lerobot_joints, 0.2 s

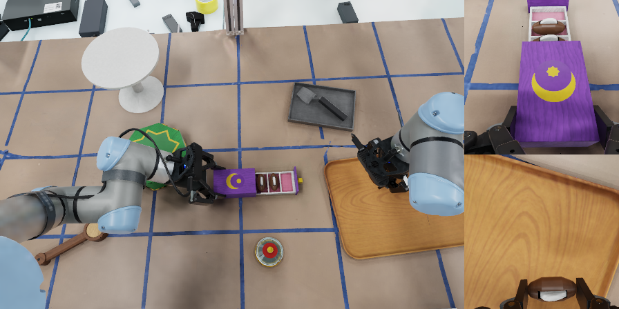R joints 74 -86 130 -135 -90 -129, 435 -355 54, -1 0 -100, 92 40 -1, 49. L joints -91 -112 -131 -25 45 87, 440 44 29, 0 -71 -71, -100 -1 0, 71. Camera 180 -19 796, 41 4 -91, -2 -100 -5
{"right_j1.pos": 74.4, "right_j2.pos": -85.7, "right_j3.pos": 129.9, "right_j4.pos": -135.0, "right_j5.pos": -89.5, "right_j6.pos": -128.7, "right_grip.pos": 56, "left_j1.pos": -91.2, "left_j2.pos": -112.5, "left_j3.pos": -130.6, "left_j4.pos": -24.9, "left_j5.pos": 44.9, "left_j6.pos": 87.4, "left_grip.pos": 81}

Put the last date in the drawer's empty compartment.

{"right_j1.pos": 85.6, "right_j2.pos": -87.2, "right_j3.pos": 126.0, "right_j4.pos": -129.5, "right_j5.pos": -89.7, "right_j6.pos": -105.6, "right_grip.pos": 56, "left_j1.pos": -91.2, "left_j2.pos": -112.5, "left_j3.pos": -130.6, "left_j4.pos": -24.9, "left_j5.pos": 44.9, "left_j6.pos": 87.4, "left_grip.pos": 59}
